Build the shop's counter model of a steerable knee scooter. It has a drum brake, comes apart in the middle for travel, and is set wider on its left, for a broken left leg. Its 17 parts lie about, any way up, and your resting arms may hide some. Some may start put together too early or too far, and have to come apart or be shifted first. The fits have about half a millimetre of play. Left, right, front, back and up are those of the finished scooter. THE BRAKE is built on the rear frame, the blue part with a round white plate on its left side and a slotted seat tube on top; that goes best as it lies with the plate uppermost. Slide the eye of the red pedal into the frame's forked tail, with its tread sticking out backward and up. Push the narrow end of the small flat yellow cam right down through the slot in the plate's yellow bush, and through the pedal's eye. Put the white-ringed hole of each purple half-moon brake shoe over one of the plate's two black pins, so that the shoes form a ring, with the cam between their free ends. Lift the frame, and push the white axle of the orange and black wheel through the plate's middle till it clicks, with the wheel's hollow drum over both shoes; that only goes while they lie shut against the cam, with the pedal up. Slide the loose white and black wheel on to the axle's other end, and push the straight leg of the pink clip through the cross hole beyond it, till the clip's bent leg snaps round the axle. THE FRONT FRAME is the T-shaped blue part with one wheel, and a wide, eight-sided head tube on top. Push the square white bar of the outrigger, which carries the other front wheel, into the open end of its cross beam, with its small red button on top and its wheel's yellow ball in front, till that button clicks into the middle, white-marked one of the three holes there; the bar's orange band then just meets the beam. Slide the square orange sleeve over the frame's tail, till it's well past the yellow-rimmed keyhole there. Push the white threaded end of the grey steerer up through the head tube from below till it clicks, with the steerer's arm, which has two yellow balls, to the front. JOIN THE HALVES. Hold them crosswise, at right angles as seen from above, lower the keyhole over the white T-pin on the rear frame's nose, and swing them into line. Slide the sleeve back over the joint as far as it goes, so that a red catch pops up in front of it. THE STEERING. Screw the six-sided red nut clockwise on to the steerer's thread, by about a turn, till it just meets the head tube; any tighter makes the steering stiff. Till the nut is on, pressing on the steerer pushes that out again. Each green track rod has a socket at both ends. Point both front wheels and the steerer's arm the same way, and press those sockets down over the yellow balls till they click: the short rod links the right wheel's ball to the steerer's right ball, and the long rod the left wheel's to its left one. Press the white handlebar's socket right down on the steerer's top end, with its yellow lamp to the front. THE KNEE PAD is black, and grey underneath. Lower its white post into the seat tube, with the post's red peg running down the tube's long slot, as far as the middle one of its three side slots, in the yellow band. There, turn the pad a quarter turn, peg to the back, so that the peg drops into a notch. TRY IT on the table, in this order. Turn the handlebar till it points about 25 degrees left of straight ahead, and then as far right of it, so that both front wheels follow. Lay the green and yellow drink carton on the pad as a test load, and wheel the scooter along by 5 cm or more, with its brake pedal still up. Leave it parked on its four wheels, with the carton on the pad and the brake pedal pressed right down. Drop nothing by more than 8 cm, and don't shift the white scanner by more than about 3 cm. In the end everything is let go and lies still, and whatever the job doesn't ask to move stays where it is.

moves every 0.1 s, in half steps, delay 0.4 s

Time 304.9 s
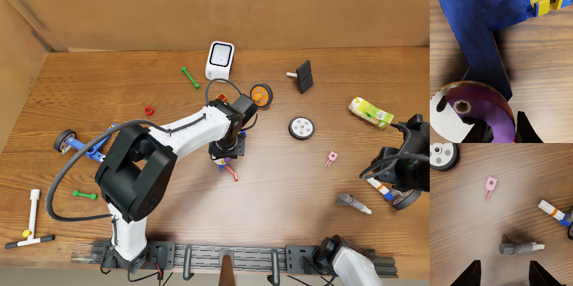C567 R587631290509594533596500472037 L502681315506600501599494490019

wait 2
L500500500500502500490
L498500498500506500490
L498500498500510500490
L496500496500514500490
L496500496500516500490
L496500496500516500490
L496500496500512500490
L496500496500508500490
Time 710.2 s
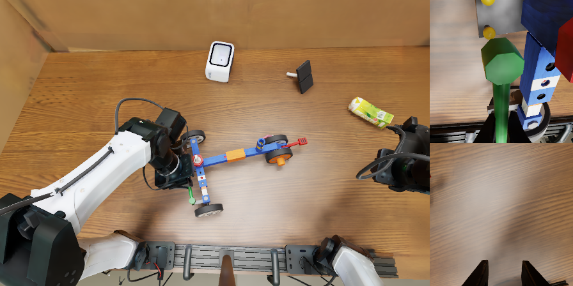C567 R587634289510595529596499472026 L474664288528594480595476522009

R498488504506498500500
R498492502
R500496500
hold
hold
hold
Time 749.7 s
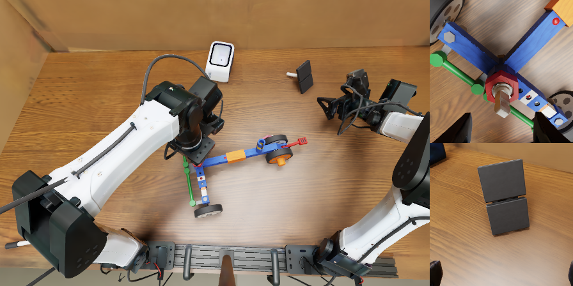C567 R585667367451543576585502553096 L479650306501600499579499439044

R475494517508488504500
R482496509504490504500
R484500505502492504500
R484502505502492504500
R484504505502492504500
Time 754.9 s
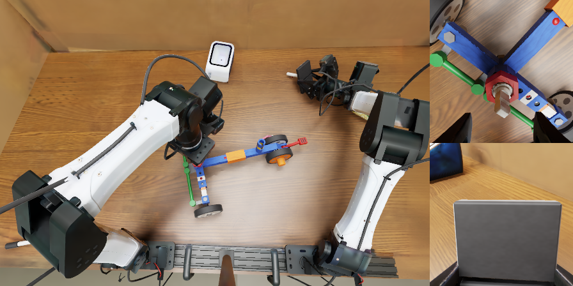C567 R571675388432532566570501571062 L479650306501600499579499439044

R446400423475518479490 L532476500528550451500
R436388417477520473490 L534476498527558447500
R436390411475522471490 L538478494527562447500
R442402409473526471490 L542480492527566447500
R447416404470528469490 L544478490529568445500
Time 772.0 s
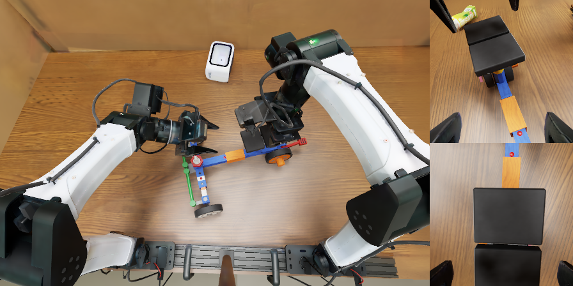C567 R526636316479597490472504596079 L496640314590543499491515402060

R500496506
R500498504
hold
hold
hold
hold
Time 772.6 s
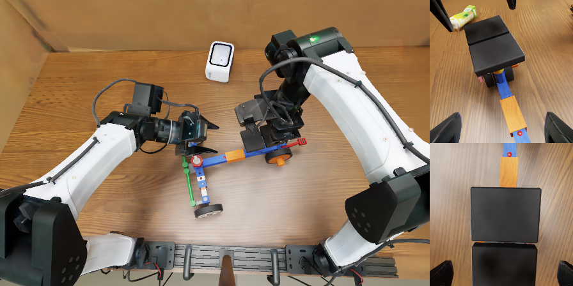C567 R526635317479597491472503596079 L496640314590543499491515402060

L488504511494492500488
L479506521486484501488
L452512540468466504494
L433518555452452504500
L417526562440440505500
L413534562432436503500
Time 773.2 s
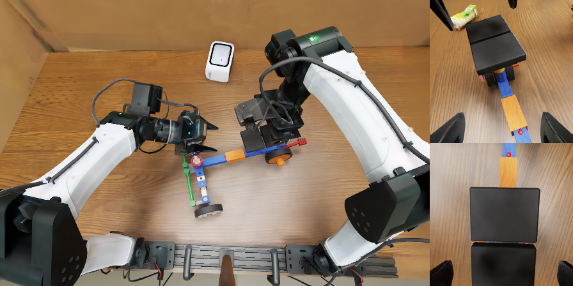C567 R526635317479597491472503596079 L494640315590543501494514401049

L409542556428434499500
L406542553428434495500
L402542547430432491500
L400542543429432489500
L398542535429430487500
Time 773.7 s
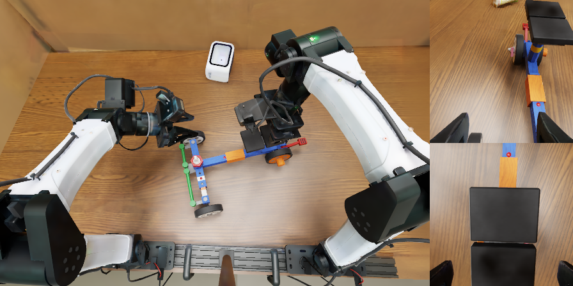C567 R526635317479597491472503596079 L477641327585548521531485406049

L395542531431430485500
L395542523433430481500
L393542519435428479500
L390544511437428477500
L390542507439426475500
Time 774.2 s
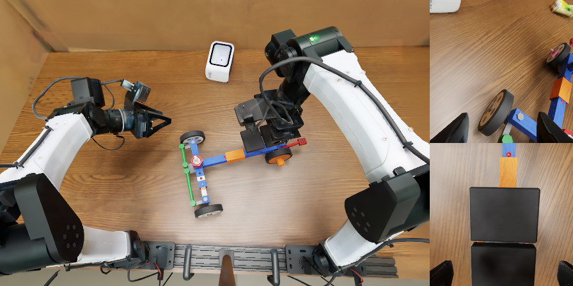C567 R526635317479597491472503596079 L455646335575554538565451442049

L390544499441426473500
L392544493441426471500
L391544485442424469500
L391544481444424467500
L393544473446422465500
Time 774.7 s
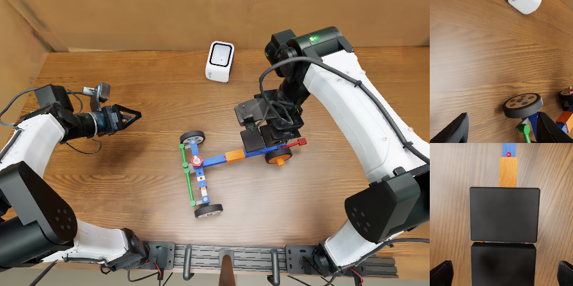C567 R526635317479597491472503596079 L431650337561561551572431497049

L392546469448422464500
L396546461450422462500
L398546457452420460500
L402546451454420460500
L403546445456420458500
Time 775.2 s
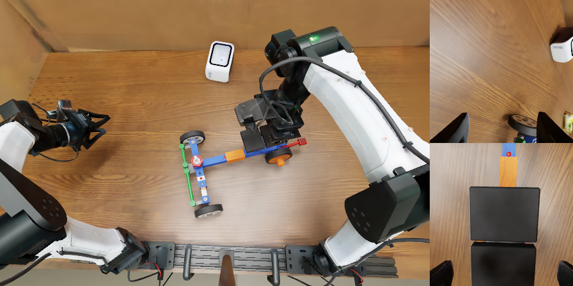C567 R526635317479597491472503596079 L408654332545568558546426550049

L407546438458418456500
L409546434458418456500
L414546428460418456500
L416546424462416456500
L422546418464416454500
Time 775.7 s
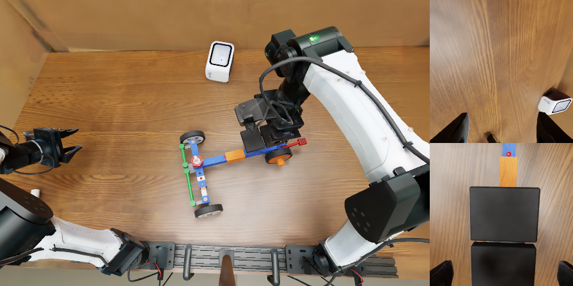C567 R526635317479597491472503596079 L387657322530574561496437578049

L426546413466416454500
L432548409468416454500
L437548407470414453500
L443548403472414453500
L449548400474414451500
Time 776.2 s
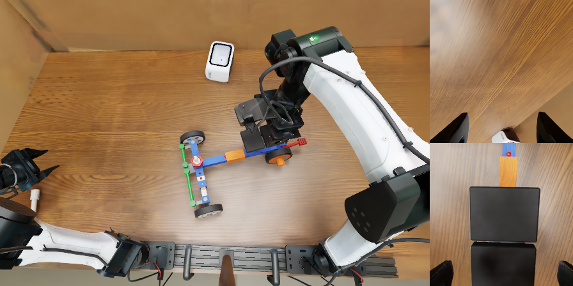C567 R526635317479597491472503596079 L369661307517580558441460571049

L455548396476412451500
L461548394476412451500
L469552403478418453500
L476558415480424457500
L489562446484446465500
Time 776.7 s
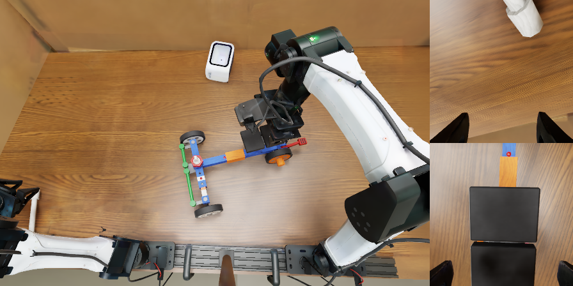C567 R526635317479597491472503596079 L355664287506584553406487531048

L501560472489462473500
L506550490491478480500
L512540493493488484500
L516538495493492484500
L516538495495494486500
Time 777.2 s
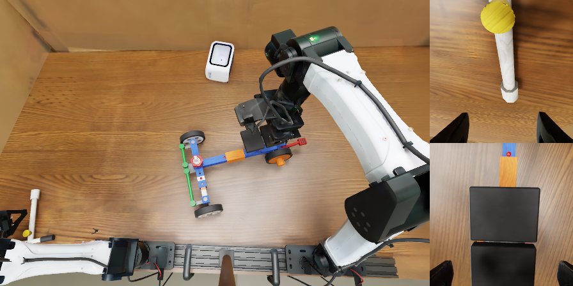C567 R526635317479597491472503596079 L349670273501588547401507490048

L516538495495496486500
L516538497495496486500
L516532497495498488500
L512520497498498492500
L508512500
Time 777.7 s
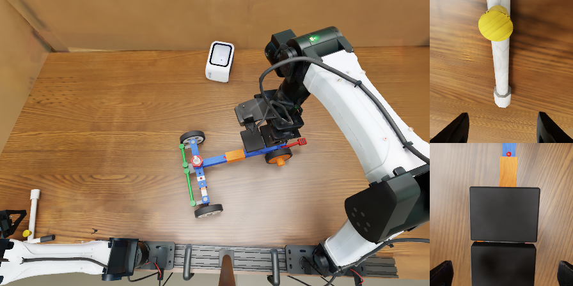C567 R526635317479597491472503596079 L348671273501588547402509485048

L506506502
L504504502
hold
hold
hold
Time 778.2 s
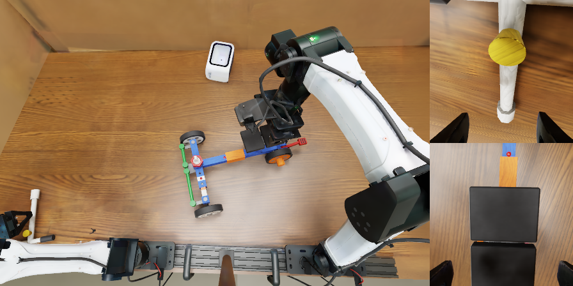C567 R526635317479597491472503596079 L350674272504589545402513483048

L498508500498500502492
L498518500498500502492
L500528502
L500532502498498498500
L500530504
L502518504
L502512508
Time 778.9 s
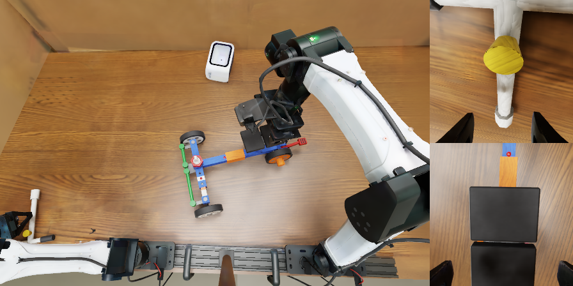C567 R526635317479597491472503596079 L349677272503589545402512483041

L502512510
L503514512
L505516512
L503514512
L503512512
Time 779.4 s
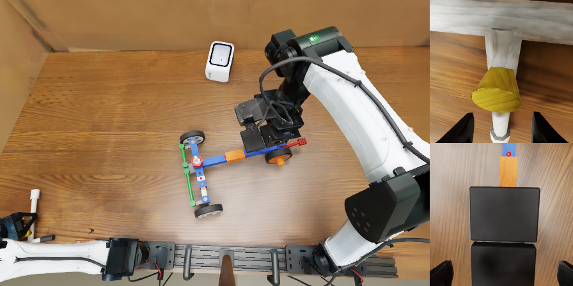C567 R526635317479597491472503596079 L349681272503590544402512481041

L502508508
L502504506
L502502506
L502502506
L502502506
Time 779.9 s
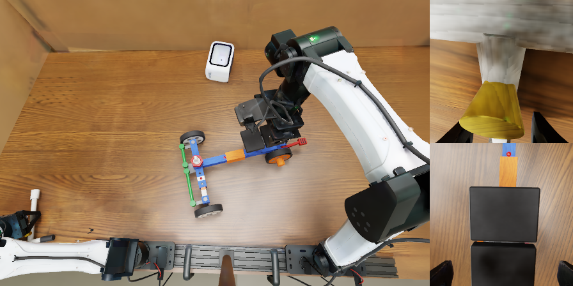C567 R526635317479597491472503596079 L349684274503590544403512481041

L502502506
L502502504
L502502504
L502500502
L500498500
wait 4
L498498500500500500460
L498498500500500502460
L496496500500500502485
L498496500500500500486
L498496500500500502486
L496496500500500502486
